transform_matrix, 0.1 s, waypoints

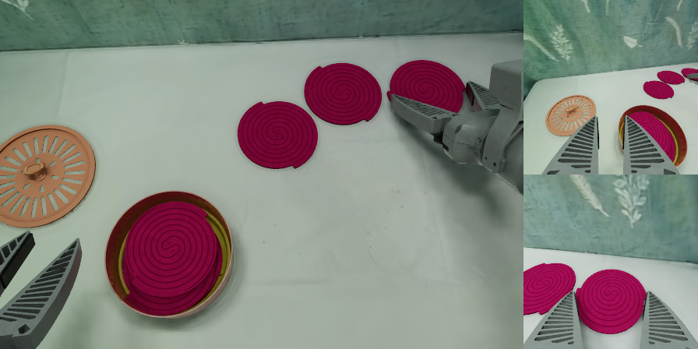R 639 -197 17, 79 16 -59, 20 -98 1, 112. L 355 279 145, 81 -10 -58, -13 -99 -1, 42. Camera 272 59 538, 40 1 -92, 2 -100 -1
right matrix: 0.574 0.203 0.794 0.639 0.127 -0.979 0.159 -0.197 0.809 0.010 -0.587 0.017; gripper: 0.112
left matrix: 0.569 -0.131 0.812 0.355 -0.081 -0.991 -0.103 0.279 0.818 -0.007 -0.575 0.145; gripper: 0.042

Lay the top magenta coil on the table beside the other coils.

right matrix: 0.504 0.201 0.840 0.617 0.114 -0.979 0.166 -0.202 0.856 0.012 -0.517 0.055; gripper: 0.114
left matrix: 0.573 -0.127 0.810 0.355 -0.081 -0.992 -0.099 0.279 0.816 -0.009 -0.578 0.145; gripper: 0.044
